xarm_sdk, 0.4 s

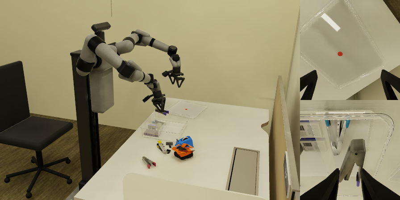R 346 136 100, 28 1 -96, -1 100 0, 31. L 362 413 196, 0 0 -100, -71 70 0, 89. Camera 943 -1638 850, -34 88 -34, 93 36 0
right.set_servo_cartesian([346.5, 136.4, 99.7, 179.9, 16.2, -179.4])
right.set_gripper_position(290)
left.set_servo_cartesian([361.8, 413.1, 196.0, -179.8, 0.2, -134.4])
left.set_gripper_position(843)

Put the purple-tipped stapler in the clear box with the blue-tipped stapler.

right.set_servo_cartesian([349.5, 139.5, 100.5, 179.2, 16.9, -179.3])
right.set_gripper_position(190)
left.set_servo_cartesian([361.8, 413.2, 196.0, -179.8, 0.2, -134.4])
